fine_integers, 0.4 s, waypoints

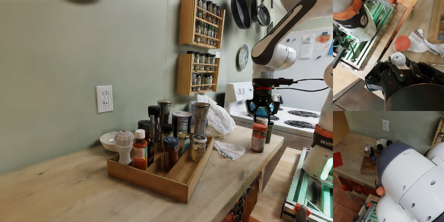R 236 -69 120, -21 34 -92, 87 49 -2, 52. Camera 59 753 327, 66 -71 -24, -73 -69 3
23619,-6913,12015,-14091,-23858,-2681,5215

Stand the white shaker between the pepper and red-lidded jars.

22725,-7240,10460,-14001,-24195,-2709,1221
